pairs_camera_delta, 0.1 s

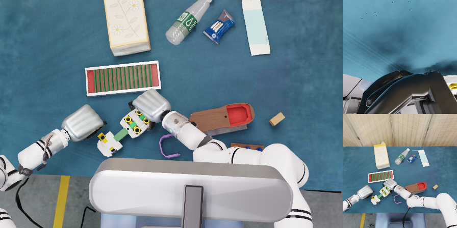R -96 17 1088, -50 56 66, -65 -75 15, 73, tips -28 90 128, -40 148 140, -43 79 92, -54 79 74, -68 84 61. L -242 56 1090, 36 51 79, 74 -66 9, 0, tips 25 102 107, 52 106 129, 49 78 87, 63 78 74, 72 83 55. Camera 1117, 0 -19 -98

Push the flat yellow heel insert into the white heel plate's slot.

R: grip=-21 thumb thumb_x=+0 thumb_y=-1 thumb_z=+1 index index_x=+0 index_y=+0 index_z=+0 | L: position x=+0 y=+1 z=+3 rotation rx=-0.4 ry=+0.2 rz=+0.6 thumb thumb_x=+0 thumb_y=+0 thumb_z=+1 index index_x=+0 index_y=+0 index_z=+0 ring ring_x=+0 ring_y=+0 ring_z=+0
